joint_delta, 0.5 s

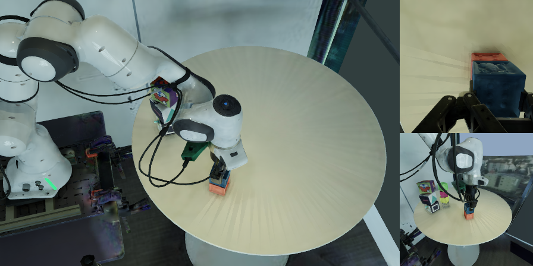R joints -9 20 -9 -122 5 141 14, 546 -186 91, 0 0 -100, 57 82 0, 50. Camera 324 -791 1216, 14 56 -81, 97 -24 0

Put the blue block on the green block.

R531364515503459361575460
